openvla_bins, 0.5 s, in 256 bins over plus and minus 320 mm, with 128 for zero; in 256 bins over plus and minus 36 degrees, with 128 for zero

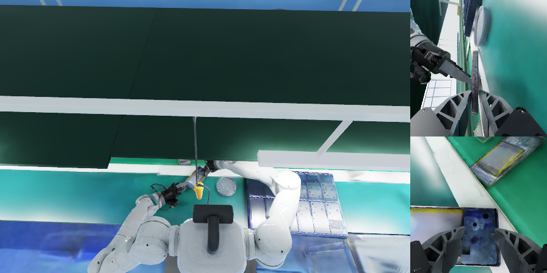R -13 210 1312, -58 36 73, 53 -52 67, 44. L -106 278 1247, 79 -32 52, -15 72 68, 8. Camera 1244, 0 -57 -82

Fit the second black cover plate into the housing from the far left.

128 129 129 129 129 127 6 128 128 128 128 128 128 0
